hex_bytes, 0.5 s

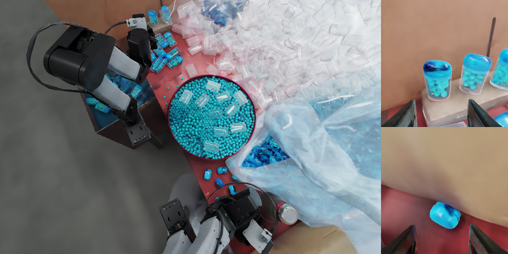R 229 673 -194, 70 47 -54, -62 4 -78, 45. L -194 619 563, -15 23 96, 99 0 15, 45. Camera 723, 0 97 25, 100 0 0

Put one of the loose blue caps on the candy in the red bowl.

7A18228A281D7917B489D8008008008008008008AE
